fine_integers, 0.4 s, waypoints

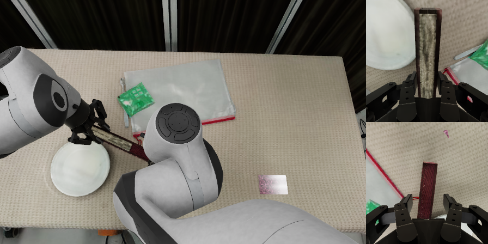R 355 46 143, 7 17 -98, -96 29 -1, 51. L 426 212 104, -14 -33 -93, 92 -38 -1, 31. Camera 188 -16 860, 35 -1 -94, 3 -100 2
35547,4583,14315,-17757,23913,1497,5109,42621,21236,10391,24216,16175,-4522,3131

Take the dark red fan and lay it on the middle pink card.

36778,6828,14343,-17202,24262,1754,5128,41566,18552,10720,23927,16558,-4263,41
